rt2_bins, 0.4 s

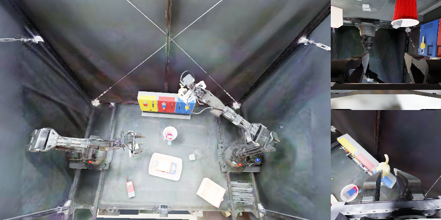R 344 -117 365, 64 34 -69, 63 -74 23, 35. L 46 124 223, 17 -94 -31, 98 19 -3, 66. Camera -177 9 1139, 44 0 -90, 2 -100 1

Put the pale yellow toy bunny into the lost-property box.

0 128 128 129 128 128 128 127 128 128 128 128 128 128 2
